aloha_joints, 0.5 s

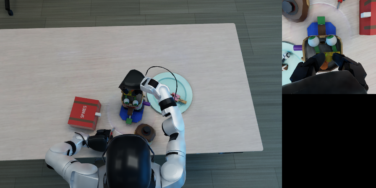R joints -77 -25 36 52 -34 -40 23, 360 8 170, -12 13 -98, 26 96 10, 13, tips -8 72 128, -8 92 127, -47 40 57. L joints -43 53 -98 25 92 33 78, 196 116 13, 62 -40 -67, -54 -84 0, 15, tips 2 72 121, 1 95 127, 45 46 56. Camera 28 -32 1064, 34 -1 -94, -1 -100 1
[-0.759, 0.917, -1.715, 0.434, 1.599, 0.582, 1.356, 0.16, 0.002, 0.072, 0.121, 0.001, 0.095, 0.127, 0.045, 0.046, 0.056, -1.346, -0.443, 0.633, 0.914, -0.585, -0.692, 0.398, 0.14, -0.008, 0.072, 0.128, -0.008, 0.092, 0.127, -0.047, 0.040, 0.057]

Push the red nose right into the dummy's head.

[-0.762, 0.919, -1.717, 0.427, 1.599, 0.577, 1.346, 0.00, 0.002, 0.072, 0.121, 0.001, 0.095, 0.127, 0.045, 0.046, 0.056, -1.335, -0.480, 0.626, 0.910, -0.567, -0.726, 0.406, 0.00, -0.008, 0.072, 0.128, -0.008, 0.092, 0.127, -0.047, 0.040, 0.057]
